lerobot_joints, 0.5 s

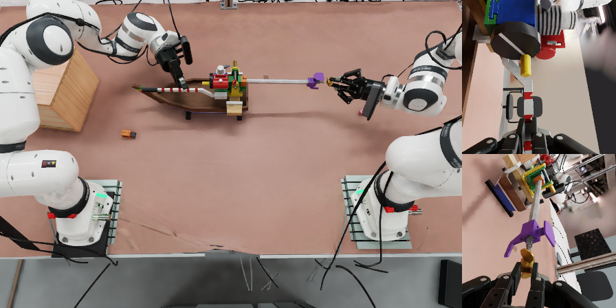R joints -20 7 5 -161 100 106 128, 408 -383 154, 45 87 -21, 48 -4 87, 18. L joints 5 60 -30 -84 -37 72 45, 378 165 178, -88 -47 2, 2 -1 100, 12. Camera -225 8 1027, 37 -1 -93, -2 -100 0
{"right_j1.pos": -19.7, "right_j2.pos": 7.1, "right_j3.pos": 5.0, "right_j4.pos": -160.6, "right_j5.pos": 100.1, "right_j6.pos": 105.7, "right_j7.pos": 127.8, "right_grip.pos": 20, "left_j1.pos": 5.4, "left_j2.pos": 60.0, "left_j3.pos": -29.8, "left_j4.pos": -83.8, "left_j5.pos": -37.1, "left_j6.pos": 72.5, "left_j7.pos": 45.3, "left_grip.pos": 14}

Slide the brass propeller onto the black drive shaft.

{"right_j1.pos": -18.7, "right_j2.pos": 7.0, "right_j3.pos": 5.8, "right_j4.pos": -160.5, "right_j5.pos": 100.9, "right_j6.pos": 106.5, "right_j7.pos": 128.0, "right_grip.pos": 0, "left_j1.pos": 5.4, "left_j2.pos": 60.0, "left_j3.pos": -29.8, "left_j4.pos": -83.8, "left_j5.pos": -37.1, "left_j6.pos": 72.5, "left_j7.pos": 45.3, "left_grip.pos": 0}
